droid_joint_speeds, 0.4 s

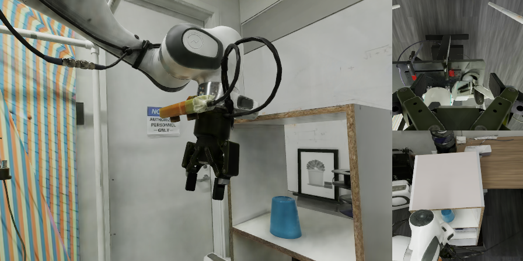R joints -5 -13 -7 -125 -6 99 -10, 408 -107 138, -24 0 -97, 0 -100 0, 88. Camera 169 -452 250, 56 83 3, 83 -56 -4

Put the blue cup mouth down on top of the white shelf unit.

[0.00, -0.21, 0.00, -0.31, 0.05, 0.75, 0.08, 0.00]
